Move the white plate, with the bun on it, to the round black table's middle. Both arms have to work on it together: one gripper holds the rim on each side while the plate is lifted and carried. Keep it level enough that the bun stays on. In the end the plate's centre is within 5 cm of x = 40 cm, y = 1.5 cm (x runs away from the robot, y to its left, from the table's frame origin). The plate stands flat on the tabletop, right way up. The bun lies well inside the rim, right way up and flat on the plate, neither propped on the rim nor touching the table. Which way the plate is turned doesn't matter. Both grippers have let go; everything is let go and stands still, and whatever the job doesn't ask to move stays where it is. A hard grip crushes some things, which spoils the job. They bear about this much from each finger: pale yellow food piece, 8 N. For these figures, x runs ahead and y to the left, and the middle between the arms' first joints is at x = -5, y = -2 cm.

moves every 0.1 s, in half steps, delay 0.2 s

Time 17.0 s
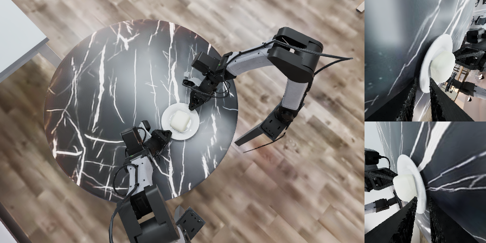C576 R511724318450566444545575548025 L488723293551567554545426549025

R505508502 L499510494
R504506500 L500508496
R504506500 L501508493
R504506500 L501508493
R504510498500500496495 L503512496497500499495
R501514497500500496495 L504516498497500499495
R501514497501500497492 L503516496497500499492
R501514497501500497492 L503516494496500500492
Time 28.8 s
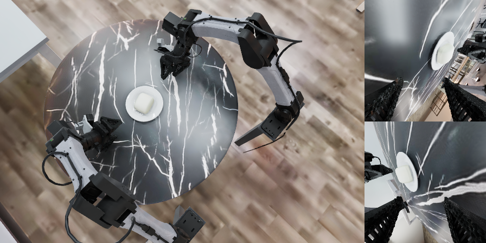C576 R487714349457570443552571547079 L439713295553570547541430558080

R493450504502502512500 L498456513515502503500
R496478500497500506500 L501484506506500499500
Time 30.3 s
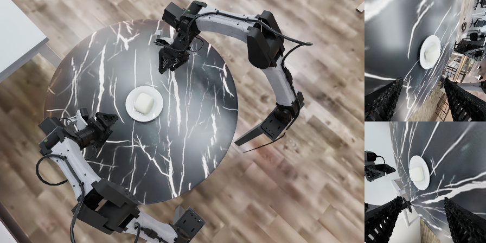C576 R485704350451567444546574548079 L438703298550567554545426550080

L502506499
L502506499
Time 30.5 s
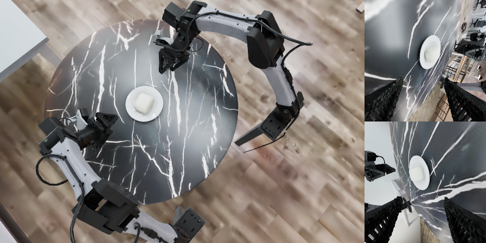C576 R485704350451567444546574548079 L438703298550567554545426550080

L499506498
L499506498
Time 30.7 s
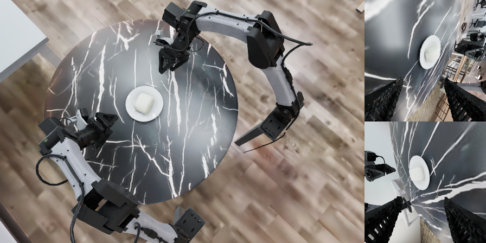C576 R485704350451567444546574548079 L438703298550567554545426550080

L499506498
L500506500
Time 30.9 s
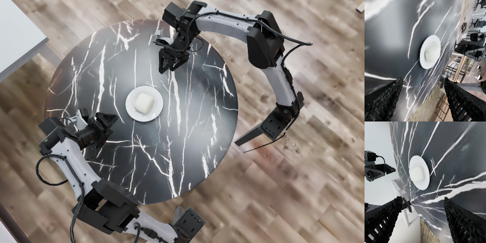C576 R485704350451567444546574548079 L438703298551567554545426550080

L500506500
L500504500
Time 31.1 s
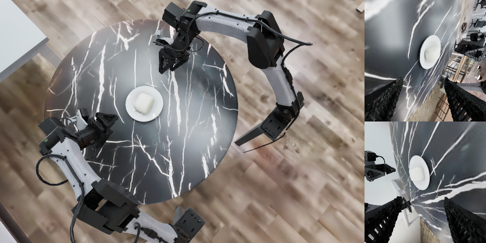C576 R485704350451567444546574548079 L438703298551567554545426550080

L499504498
L500504500
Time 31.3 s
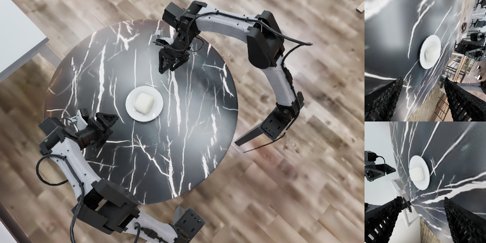C576 R485704350451567444546574548079 L438703298551567554545426550080

done
